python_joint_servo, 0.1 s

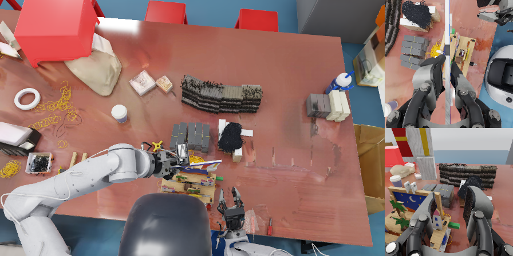R joints -49 -27 -11 -118 -11 48 -69, 360 -177 262, 96 22 17, 23 -97 -4, 42. L joints 14 -46 -32 -119 14 -12 -65, 389 6 406, 27 -63 -72, -96 -22 -17, 6. Camera 58 -50 1396, 44 2 -90, 8 -100 1
right.servo_j([-0.855, -0.479, -0.194, -2.065, -0.193, 0.839, -1.200])
right.gripper.move(0.042)
left.servo_j([0.242, -0.801, -0.554, -2.076, 0.245, -0.204, -1.137])
left.gripper.move(0.006)

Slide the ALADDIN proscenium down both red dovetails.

right.servo_j([-0.842, -0.438, -0.200, -2.103, -0.191, 0.833, -1.153])
right.gripper.move(0.044)
left.servo_j([0.246, -0.782, -0.560, -2.125, 0.222, -0.187, -1.144])
left.gripper.move(0.000)
